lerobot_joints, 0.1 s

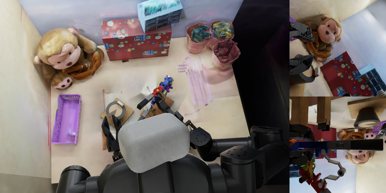R joints -32 -53 96 -115 39 42 -35, 405 -64 161, 83 55 -3, 2 3 100, 18. L joints 29 11 -23 -93 -34 -13 52, 345 174 130, 97 19 13, 23 -82 -53, 35. Camera 6 15 1266, 35 -2 -93, -10 -99 -2
{"right_j1.pos": -32.2, "right_j2.pos": -52.8, "right_j3.pos": 96.5, "right_j4.pos": -115.1, "right_j5.pos": 38.8, "right_j6.pos": 41.6, "right_j7.pos": -35.1, "right_grip.pos": 20, "left_j1.pos": 29.1, "left_j2.pos": 10.6, "left_j3.pos": -22.6, "left_j4.pos": -93.4, "left_j5.pos": -33.9, "left_j6.pos": -13.5, "left_j7.pos": 52.4, "left_grip.pos": 38}

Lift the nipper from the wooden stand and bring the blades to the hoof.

{"right_j1.pos": -32.2, "right_j2.pos": -53.0, "right_j3.pos": 96.4, "right_j4.pos": -115.5, "right_j5.pos": 39.2, "right_j6.pos": 41.7, "right_j7.pos": -35.4, "right_grip.pos": 0, "left_j1.pos": 29.1, "left_j2.pos": 10.6, "left_j3.pos": -22.6, "left_j4.pos": -93.4, "left_j5.pos": -33.9, "left_j6.pos": -13.5, "left_j7.pos": 52.4, "left_grip.pos": 39}
